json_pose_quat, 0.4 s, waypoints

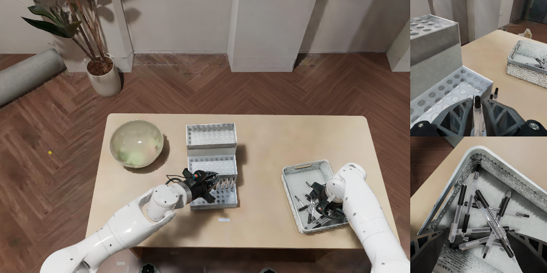R 474 -404 109, 0 -2 -100, 68 74 -1, 69. L 535 -5 201, 59 -64 -49, -72 -69 2, 9. Camera 68 8 1300, 50 2 -87, 6 -100 0
{"right": {"position": [0.474, -0.404, 0.109], "rotation": [0.004, 0.363, 0.932, -0.009], "gripper": 0.069}, "left": {"position": [0.535, -0.005, 0.201], "rotation": [0.205, 0.797, -0.335, 0.459], "gripper": 0.009}}

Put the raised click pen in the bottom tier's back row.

{"right": {"position": [0.474, -0.407, 0.099], "rotation": [-0.054, 0.459, 0.882, -0.097], "gripper": 0.070}, "left": {"position": [0.542, 0.001, 0.195], "rotation": [0.180, 0.799, -0.323, 0.474], "gripper": 0.000}}
